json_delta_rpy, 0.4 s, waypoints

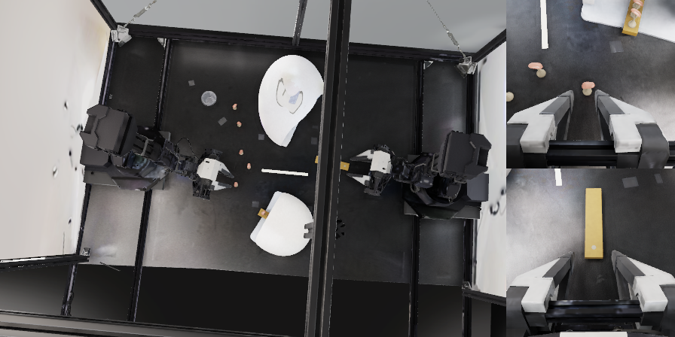R 37 -207 24, 12 79 -60, 99 -14 2, 43. L -45 170 39, -12 -76 -64, -99 15 0, 23. Camera -212 64 1488, 15 2 -99, 10 -100 -1

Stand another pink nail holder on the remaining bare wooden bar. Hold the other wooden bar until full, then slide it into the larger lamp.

{"right": {"position": {"x": 2.3, "y": 8.9, "z": -11.7}, "rotation": {"roll": 0.7, "pitch": -0.1, "yaw": -0.1}, "grip": 0.73}, "left": {"position": {"x": -5.0, "y": -18.8, "z": -11.1}, "rotation": {"roll": -0.7, "pitch": 0.3, "yaw": -0.3}, "grip": 0.41}}
